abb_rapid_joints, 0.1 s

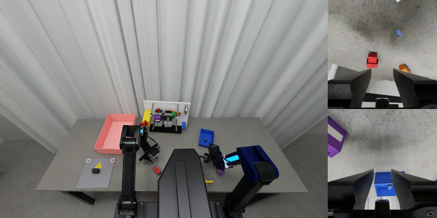R joints 7 97 25 12 13 21, 300 -236 74, 48 -11 -87, 29 96 4, 31. L joints -3 141 87 -65 28 138, 305 153 56, -45 -46 -76, 73 -68 -2, 40. Camera -105 74 996, 70 1 -72, -1 -100 -1
T_ROB_R: MoveAbsJ [7.1,97.2,25.2,12.3,12.8,20.8], vmax, fine, tool0;
T_ROB_R: g_MoveTo 30.9;
T_ROB_L: MoveAbsJ [-3.0,140.5,86.8,-64.5,28.3,138.1], vmax, fine, tool0;
T_ROB_L: g_MoveTo 39.8;

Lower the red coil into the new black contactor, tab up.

T_ROB_R: g_MoveTo 32.3;
T_ROB_L: MoveAbsJ [-1.9,143.1,87.5,-67.5,28.1,143.3], vmax, fine, tool0;
T_ROB_L: g_MoveTo 40.8;
